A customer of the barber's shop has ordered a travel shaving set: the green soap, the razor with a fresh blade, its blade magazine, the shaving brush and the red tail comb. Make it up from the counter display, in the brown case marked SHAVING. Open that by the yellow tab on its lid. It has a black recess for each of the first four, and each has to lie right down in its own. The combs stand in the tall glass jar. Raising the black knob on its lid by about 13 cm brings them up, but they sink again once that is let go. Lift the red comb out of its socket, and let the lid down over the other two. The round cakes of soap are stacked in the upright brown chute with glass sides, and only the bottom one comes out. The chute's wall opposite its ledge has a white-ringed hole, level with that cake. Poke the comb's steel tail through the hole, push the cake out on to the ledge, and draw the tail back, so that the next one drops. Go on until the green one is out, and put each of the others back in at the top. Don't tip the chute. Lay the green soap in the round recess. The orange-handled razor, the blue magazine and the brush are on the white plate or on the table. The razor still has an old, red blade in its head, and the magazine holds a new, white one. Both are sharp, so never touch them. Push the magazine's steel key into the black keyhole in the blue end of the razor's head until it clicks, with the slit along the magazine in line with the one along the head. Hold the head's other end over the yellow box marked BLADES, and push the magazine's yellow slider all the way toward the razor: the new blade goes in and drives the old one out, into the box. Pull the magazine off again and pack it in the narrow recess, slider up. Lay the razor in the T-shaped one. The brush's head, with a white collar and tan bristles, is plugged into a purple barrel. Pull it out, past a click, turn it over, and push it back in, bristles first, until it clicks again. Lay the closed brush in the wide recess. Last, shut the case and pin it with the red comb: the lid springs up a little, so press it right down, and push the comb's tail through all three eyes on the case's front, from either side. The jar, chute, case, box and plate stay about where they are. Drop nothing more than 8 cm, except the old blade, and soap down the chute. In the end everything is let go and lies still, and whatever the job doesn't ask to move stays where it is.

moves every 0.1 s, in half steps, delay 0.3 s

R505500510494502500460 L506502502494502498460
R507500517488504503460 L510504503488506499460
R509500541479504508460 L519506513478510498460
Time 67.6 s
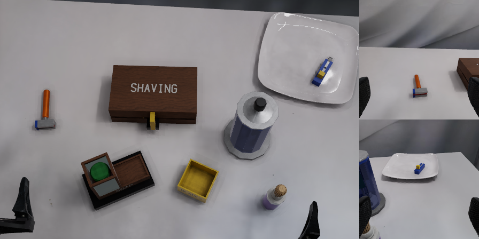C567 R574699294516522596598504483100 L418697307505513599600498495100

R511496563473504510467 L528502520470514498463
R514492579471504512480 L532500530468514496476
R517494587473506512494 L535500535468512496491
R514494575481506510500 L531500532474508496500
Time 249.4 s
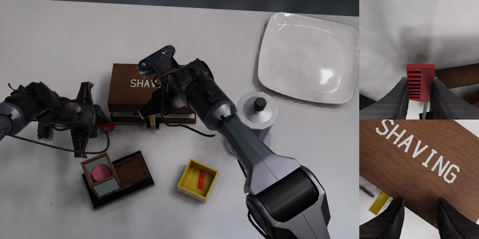C567 R495724359481594529584500554032 L459740349544589514505482598022

R500534500 L496504500
R498534500 L496504502
R500532500 L496502502
R500528498
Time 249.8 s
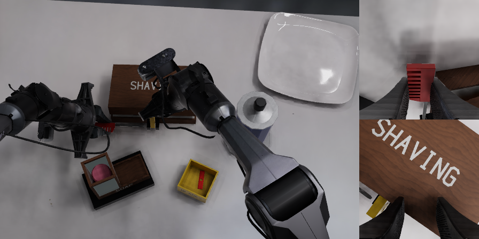C567 R495727359481594529584500554032 L459741349544589514505482598022

R500524498
R498520500
R498518500
R498518500
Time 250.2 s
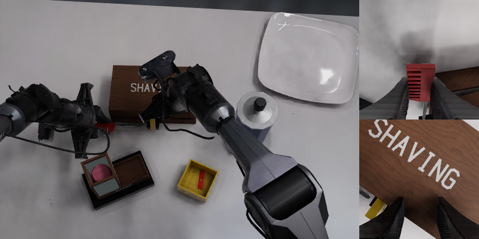C567 R495729359481594529584500554032 L459741349544589515503482598022

R500516498
R500516498
R502514496
R502510496
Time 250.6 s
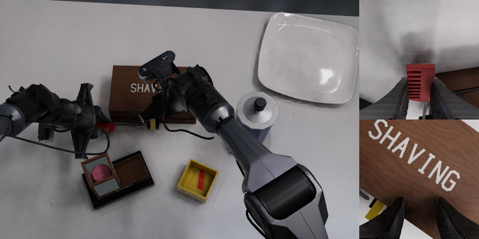C567 R494729360480594530584500555032 L459741349544589515503482598022

R502508496
R502506498
R502506498
R502504498
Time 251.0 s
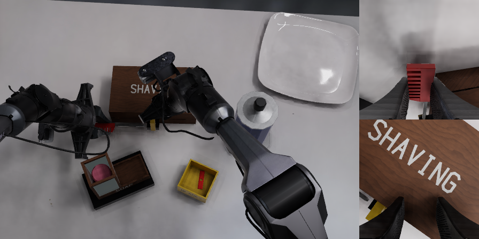C567 R494731360480594529584500555032 L459741349544589515503482598022

R502504498
R502504498
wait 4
L504500500
L506500500500498500490
L506500500
L506500500500496502490
L508500497
L506500498
hold
hold
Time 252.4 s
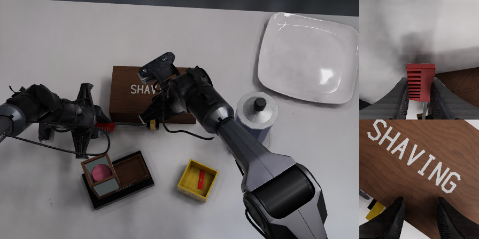C567 R494731360480594529584500555032 L459741349544589515502482598022

hold
L504498498
L504498498500502500490
hold
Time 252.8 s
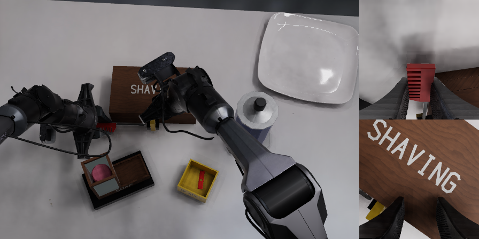C567 R494731360480594529584500555032 L459742349543589516501482598022

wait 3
L502498500
L504498500
L506498500
L506498502
L506498502
L506498502
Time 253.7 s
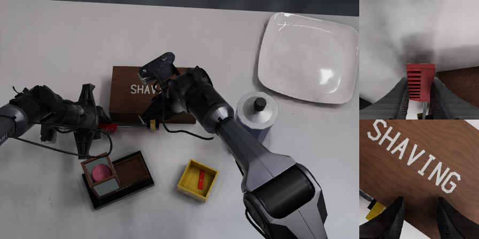C567 R494731360480594529584500555032 L460742348543589515501482598022

L506498502
L508498503
L508498503
L508498501
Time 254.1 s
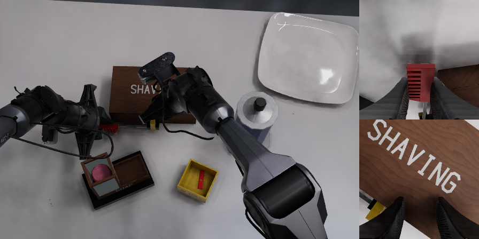C567 R494731360480594529584500555032 L461742348543589515502482598022

L508498503
L510498503
L510498503
L508498503
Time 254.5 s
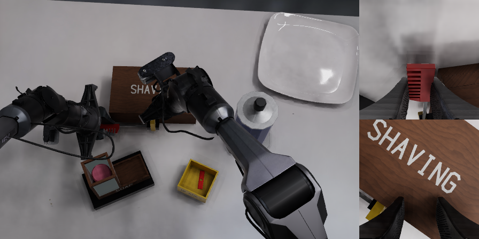C567 R494731360480594529584500555032 L461741348543589515501483598022

L508498503
L508498503
L506498506
L506498506
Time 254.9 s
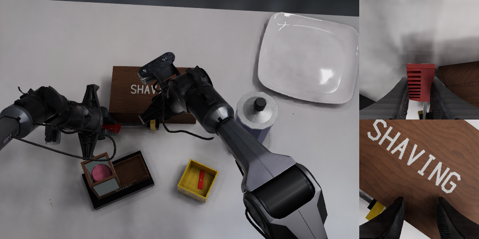C567 R494731360480594529584500555032 L462741348543589516501482598022

L504498506
L504500504
L504500504
L504500504
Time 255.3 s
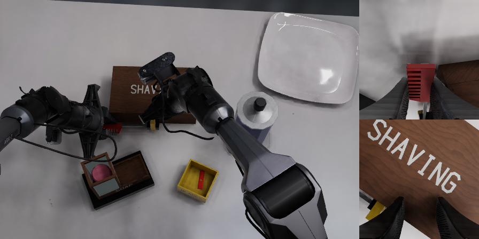C567 R494731360480594529584500555032 L463741348543589516501482598022

hold
hold
hold
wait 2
L502500500
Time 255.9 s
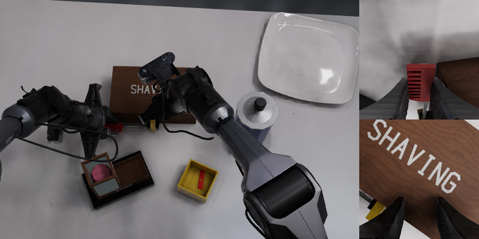C567 R494731360480594529584500555032 L463741349543589516502481598022

L506500500
L508500499
L510500501
L510500501
L512500499
L512500499
L514500499
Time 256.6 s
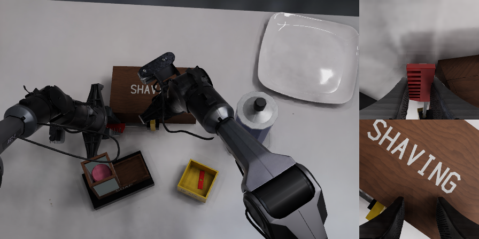C567 R494731360480594529584500555032 L465741348543589515502482598022

L516500499
L518500499
L518500501
L516500501
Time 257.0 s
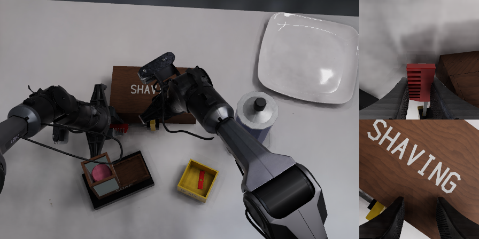C567 R494731360480594529584500555032 L467741348543589515501483598022

L510500499
L504500500
hold
hold
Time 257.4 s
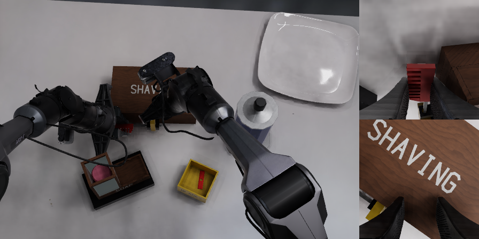C567 R494731360480594529584500555032 L469741348543589515502483598022

hold
R500488500
R500474500
R508454501500500500518
R516436501500500500518
R525410506504500502508 L500500500500502500514
R529388516510500505500 L500500500500502500507
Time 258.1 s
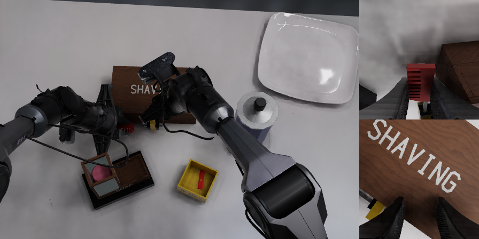C567 R495731359481594528584501555037 L470741348543589515502483598022

R516386523515500509500
R508390525517498509500
R506398522515498509500
R502414520515498509500
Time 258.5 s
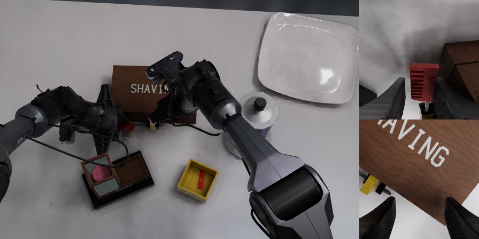C567 R501726356485597522584500554049 L470741348543589515502483598029

R496426520515500509500
R492438521517500509500
R490442521517500509500
R488442521517500509500 L496486500
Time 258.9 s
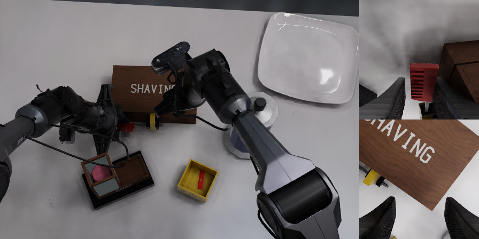C567 R503719357485596522584500555049 L470741348543589515502483598029

R488444521515500509500 L492470501
R489452519513500509500 L488456501
R493468513510500505500 L486444499
R497486508504500504500 L467440492
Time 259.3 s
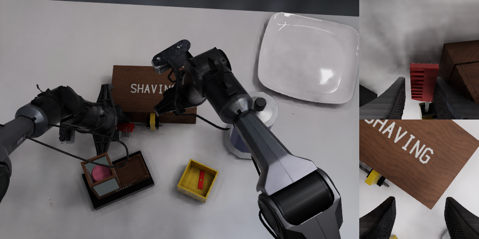C567 R503717357484596523584500555049 L470741348543589515503482598029

R498496506 L451436490
L453448490
L453450490
R500504498 L457454487
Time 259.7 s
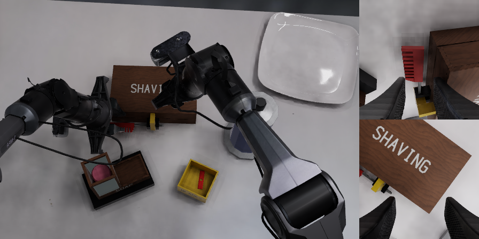C567 R502711359482594528584500555049 L467732349543589516504480598029

R500504498 L459456487
R500504498 L465460489
R500504500 L473468490
R500504500 L477474490
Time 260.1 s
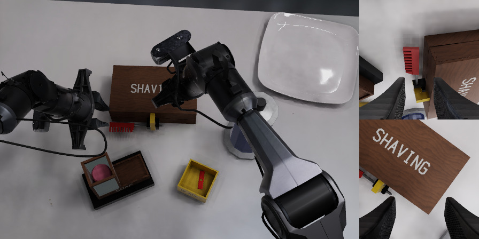C567 R502711359481594528584500555049 L460724349544589516504481598029

R500504500 L481478489
L483482491
L485482491
L485482491
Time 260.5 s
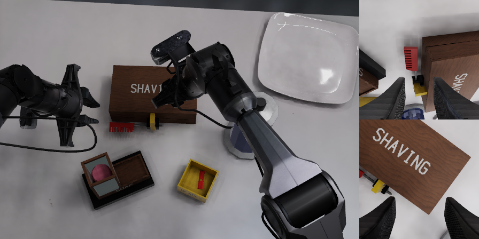C567 R502711359481594528584500555049 L456719348544589516504481598029

L485482491
L487486493
L491490493
L493494492
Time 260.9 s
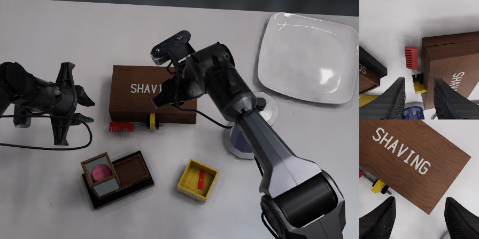C567 R502712359481594528584500555049 L454717348544589516503481598029

L495496492
L496496494
L498496494
L497496492
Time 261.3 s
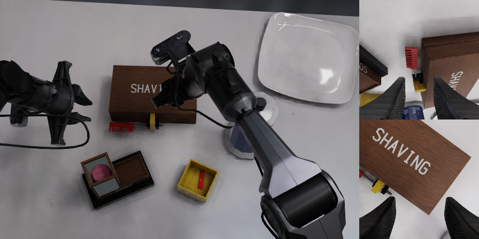C567 R502711359481594528584500555049 L453716348544589516503481598029

L498496494
L498498496
L500502496
hold
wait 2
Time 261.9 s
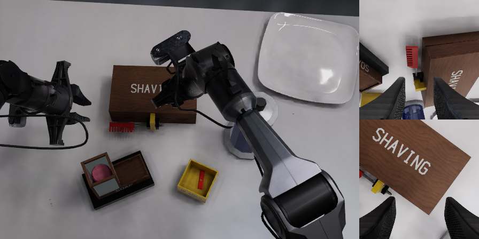C567 R502711359481594528584500555049 L452715347544589515503481598029

hold
hold
hold
hold
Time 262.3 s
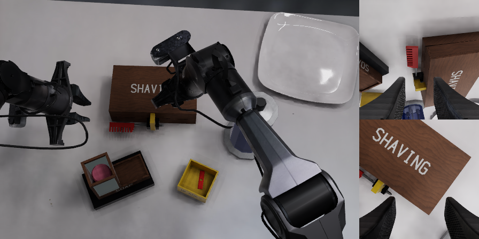C567 R502711359481594528584500555049 L452715347544589515503482598029

hold
hold
hold
hold
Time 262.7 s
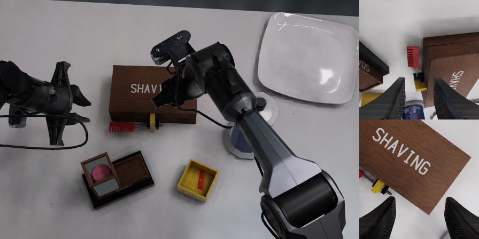C567 R502711359481594528584500555049 L452715347544589515503482598029

hold
hold
hold
hold
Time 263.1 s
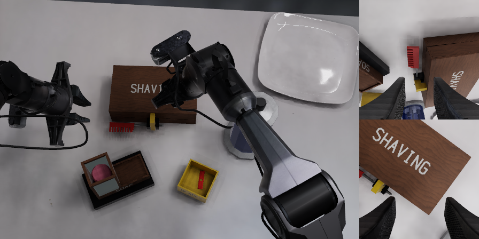C567 R502711359481594528584500555049 L452715347544589515503482598029

done
